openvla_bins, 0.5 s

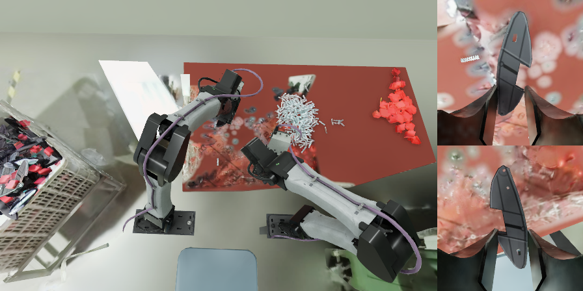R 167 82 810, 19 -12 97, 94 30 -15, 36. L 21 -107 899, 17 -4 98, 91 38 -14, 33. Camera 854, -1 -37 -93

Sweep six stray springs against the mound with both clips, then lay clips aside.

87 135 128 128 123 111 0 84 126 134 128 135 142 0
